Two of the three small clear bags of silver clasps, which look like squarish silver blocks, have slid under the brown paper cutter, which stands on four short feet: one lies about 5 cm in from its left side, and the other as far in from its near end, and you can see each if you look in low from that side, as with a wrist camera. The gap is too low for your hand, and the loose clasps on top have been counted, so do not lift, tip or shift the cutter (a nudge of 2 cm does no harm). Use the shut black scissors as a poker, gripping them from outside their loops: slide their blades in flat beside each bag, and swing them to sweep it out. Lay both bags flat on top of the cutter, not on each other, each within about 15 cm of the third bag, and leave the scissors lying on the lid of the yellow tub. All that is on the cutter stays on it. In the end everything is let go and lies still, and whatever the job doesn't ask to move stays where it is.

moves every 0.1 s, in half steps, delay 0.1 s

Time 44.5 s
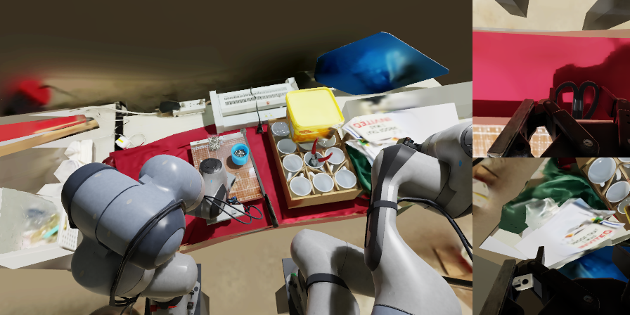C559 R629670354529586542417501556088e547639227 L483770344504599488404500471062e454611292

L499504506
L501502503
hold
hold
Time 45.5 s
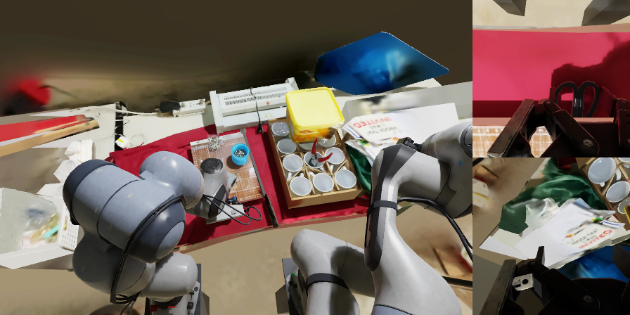C559 R629670354529586542417501556088e547639227 L483771345502599489403500476062e453611294

L507498492494542499490
L505498491494542499490
L503498488494542499490
L502498485494544499490
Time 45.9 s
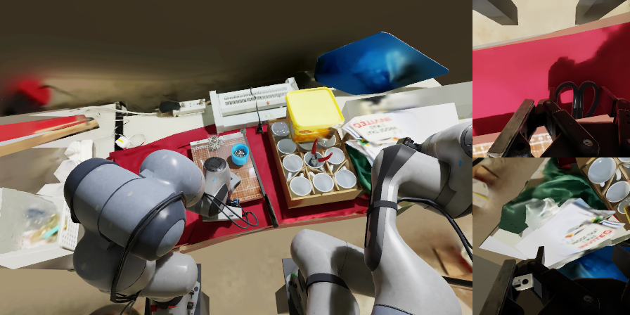C559 R629670354529586542417501556088e547639227 L483771345500599487400500494062e453611295

L503498483494544499490
L504498481496544500490
L504498481496544500490
L504496481496544500490
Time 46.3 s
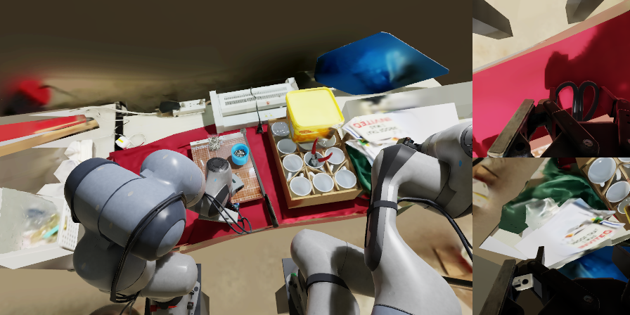C559 R629670354529586542417501556088e547639227 L483771343498599486401500514062e453611295

L502496480496546500490
L500496479495546501490
L499496478496546502490
L497496477497546501490
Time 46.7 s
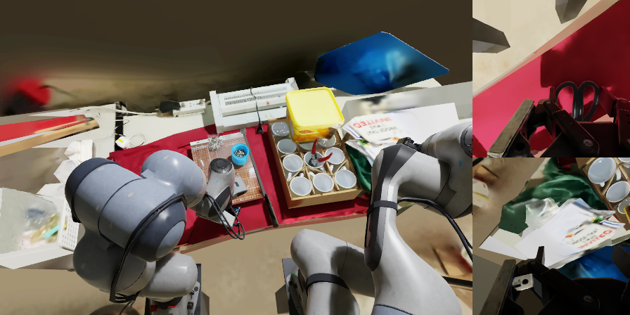C559 R629670354529586542417501556088e547639227 L483771342495599486406500533062e454611294

L494496478497546501490
L491496476497546501490
L492498474499546502490
L496498475499550502490
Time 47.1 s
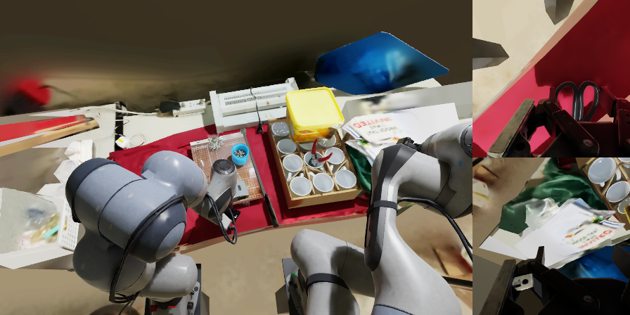C559 R629670354529586542417501556088e547639227 L483771342492599486413500550062e454611294

L507498476499552502490
L516498477500552500490
L521498480500550500490
L519498483500548500490
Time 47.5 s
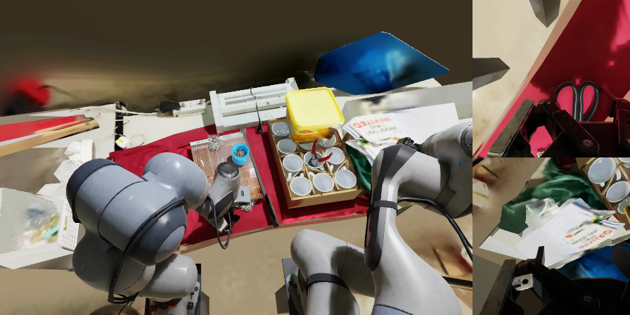C559 R629670354529586542417501556088e547639227 L484771340489599488426500567061e454611293

L516498488500548500490
L519498488498550499490
L517498482498536499490
L514498476498524499490
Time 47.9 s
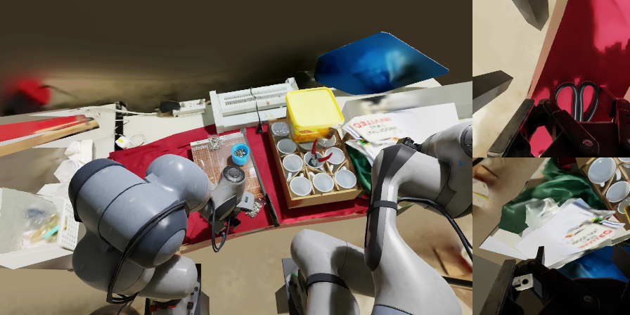C559 R629670354529586542417501556088e547639227 L486771339486599490441500581061e455611293

L511498472500516500490
L509498468500512500490
L504498470500508500490
L500498472
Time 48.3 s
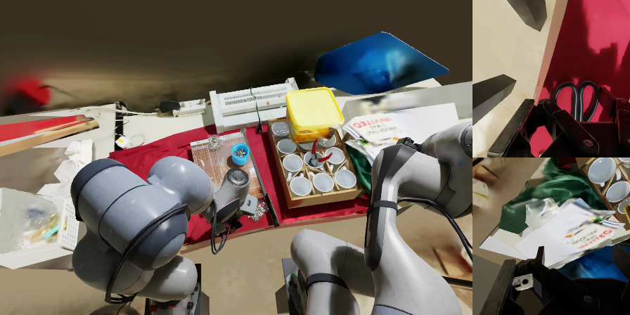C559 R629670354529586542417501556088e547639227 L488771337486599491447500585061e455611292

L497490473
L495484472
L494438474
L491392479
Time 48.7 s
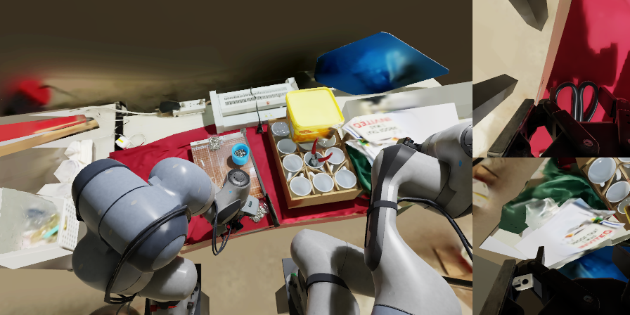C559 R629670354529586542417501556088e547639227 L489771336486599490447501585061e455611290

L502362508505502499490
L518344538514498496490
L533364556514494492490
L543394557510492490490
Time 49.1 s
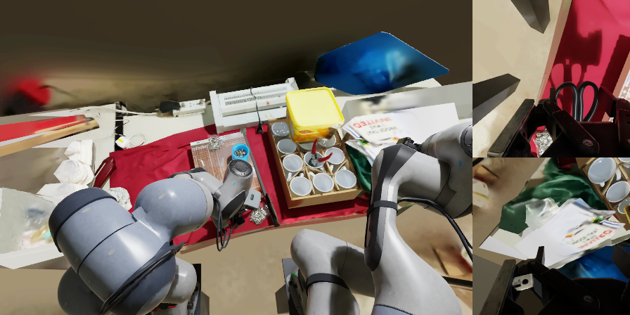C559 R629670354529586542417501556088e547639227 L491754340486599492445499584061e452610274

L549422556506492490490
L539454536501492491490
L540458539498490492490
L544458544498488492490
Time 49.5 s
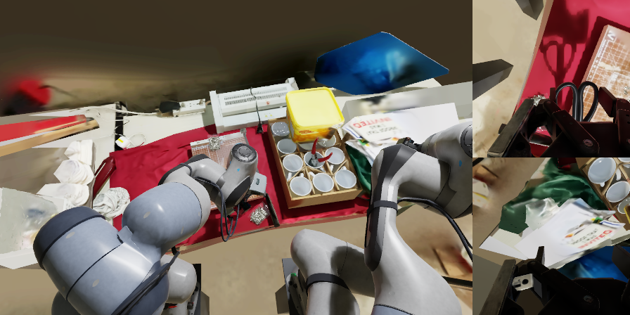C559 R629670354529586542417501556088e547639227 L496745348489599497443497582061e451610269

L551456552499486490490
L545464542498488492490
L541468537497490494490
L535474532496492495490
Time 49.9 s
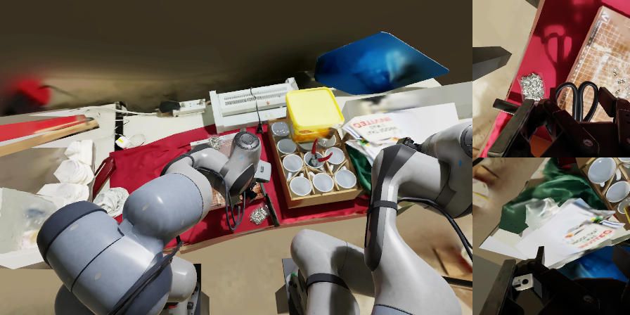C559 R629670354529586542417501556088e547639227 L502739356494600498438498578061e452610272

L531474530496494495490
L529476526498494496490
L525478521
L519480515
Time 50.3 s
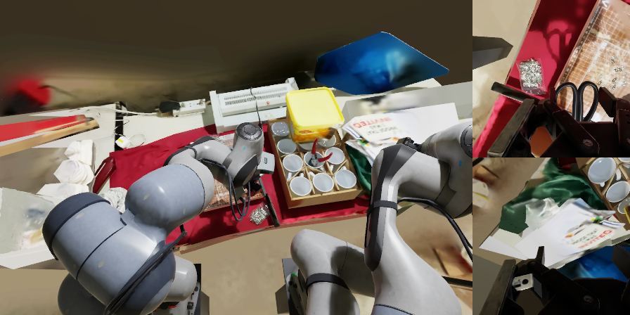C559 R629670354529586542417501556088e547639227 L506736361497600498435499576061e452610276

L516482512498498499490
L516482512
L515482511498498499490
L515482511
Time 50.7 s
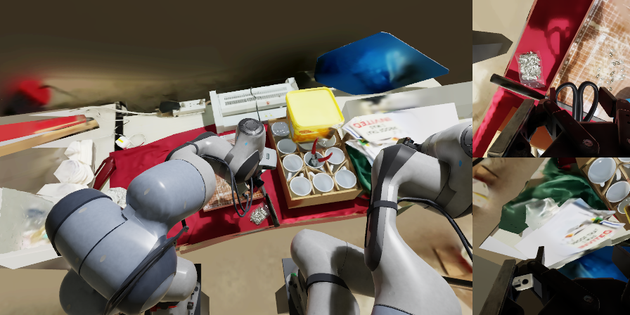C559 R629670354529586542417501556088e547639227 L507735363497600499434499575061e453610277

L512486507
L510488503
L507492500
L506492497
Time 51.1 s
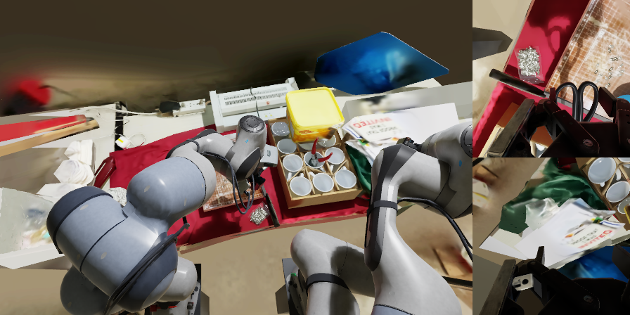C559 R629670354529586542417501556088e547639227 L508734365498600499433499575061e453610278

L505492496
L505492496
L505492496
L504494498
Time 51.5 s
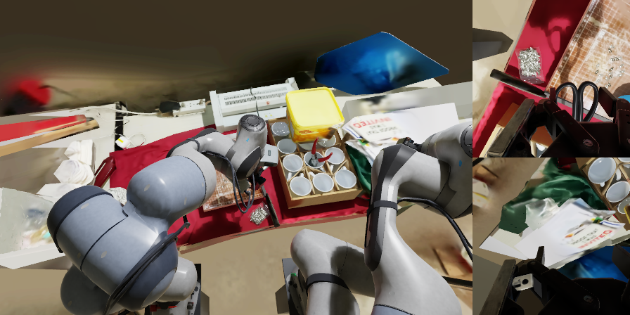C559 R629670354529586542417501556088e547639227 L508733365498600498434500575061e453610278

L504498498
hold
hold
hold
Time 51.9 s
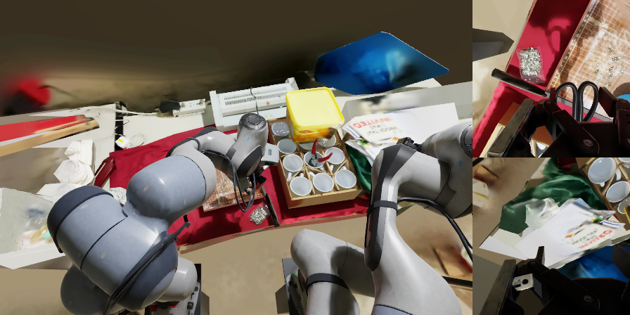C559 R629670354529586542417501556088e547639227 L509732364497600498434500575061e453610278

L516462516501496498490
L529424533502496497490
L544392553503494495490
L551376564506494494490
L557388574506494494490
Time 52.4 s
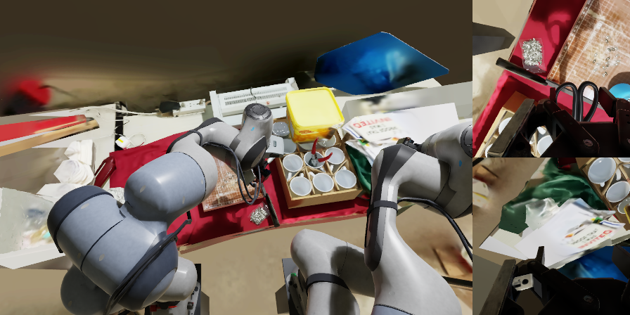C559 R629670354529586542417501556088e547639227 L513723369499600498432500574061e453610279

L560406581505494496490
L563440583502494497490
L568468586499494497490
L569488581497494498490
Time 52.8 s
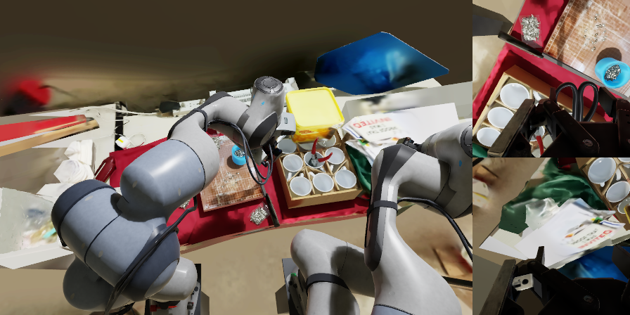C559 R629670354529586542417501556088e547639227 L521708379501600503430498571061e453610283

L571498580495494497490
L574500580497494498490
L576498581
L579496580497496498490
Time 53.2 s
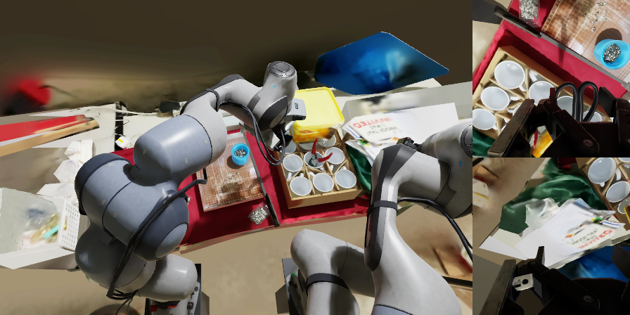C559 R629670354529586542417501556088e547639227 L530707391501600502427499569061e456613298

L580496578497496498490
L582494577
L584496578498496499490
L584496578
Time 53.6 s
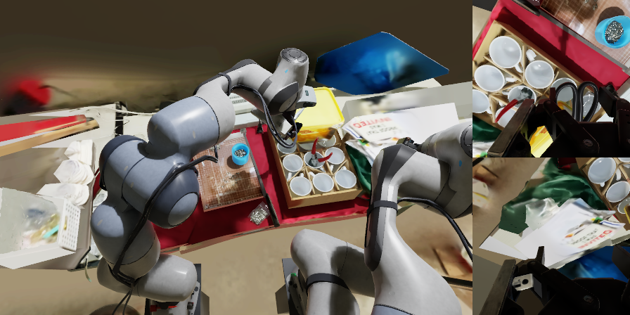C559 R629670354529586542417501556088e547639227 L540706403501600502425500566061e460619314

L583496580498496499490
L583498580498496499490
L585498581
L586498579500496500490
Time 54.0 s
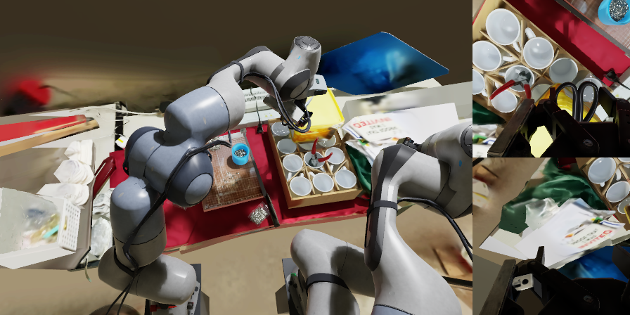C559 R629670354529586542417501556088e547639227 L548706413501600501424500564061e465628325

L581510572497498501490
L573520561496498502490
L563524550
L551520536
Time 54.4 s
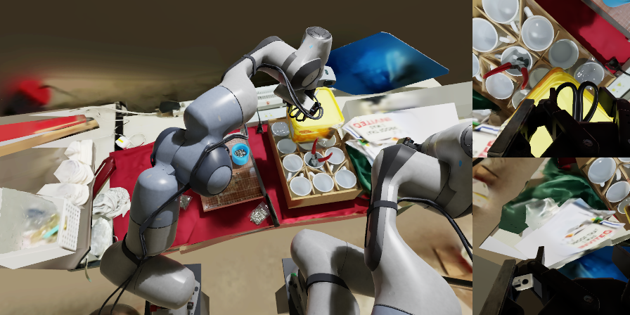C559 R629670354529586542417501556088e547639227 L556708422499600499422500563061e475641335

L542518524499502502490e559590525
L533514514499502502490e555580518
L532510509499504502490
L533510507499504502490
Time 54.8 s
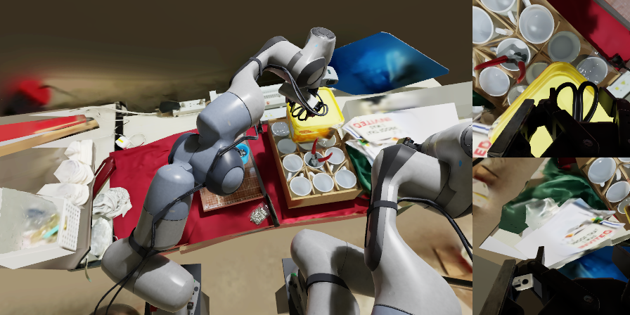C559 R629670354529586542417501556088e547639227 L559712426498600497421500561061e481653339

L531512506
L531512506500506500490e557590501
L532514505500508500490
L529510505501508498490
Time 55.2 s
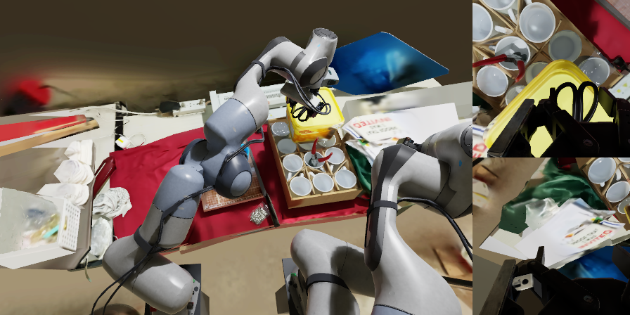C559 R629670354529586542417501556088e547639227 L559715427496600494420500560061e486661341

L530506504501510498490
L527500502503510499490
L525496501503510499490
L524496498503510499490
